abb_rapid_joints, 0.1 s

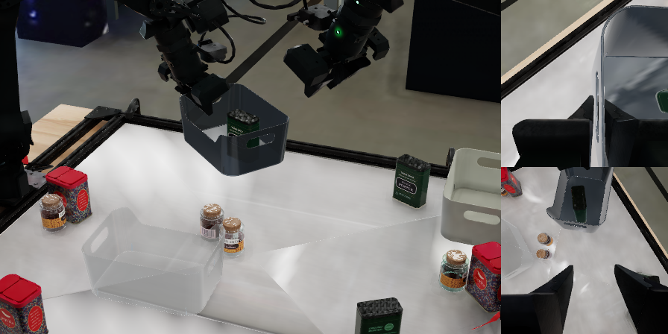R joints -15 99 106 -73 6 11, 118 -82 263, 20 39 -90, 89 -46 -1, 44. L joints 41 96 72 -45 -2 -11, 251 174 122, 25 -27 -93, -62 -78 6, 2. Camera -969 -361 762, 81 30 -50, 34 -94 0
T_ROB_R: MoveAbsJ [-14.8,99.0,106.4,-72.6,5.6,11.3], vmax, fine, tool0;
T_ROB_R: g_MoveTo 43.9;
T_ROB_L: MoveAbsJ [40.7,95.5,71.6,-44.8,-1.6,-10.7], vmax, fine, tool0;
T_ROB_L: g_MoveTo 1.9;

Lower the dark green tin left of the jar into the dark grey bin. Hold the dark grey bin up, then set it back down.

T_ROB_R: g_MoveTo 44.6;
T_ROB_L: MoveAbsJ [45.6,91.5,65.2,-42.2,-0.2,-7.1], vmax, fine, tool0;
T_ROB_L: g_MoveTo 0.0;
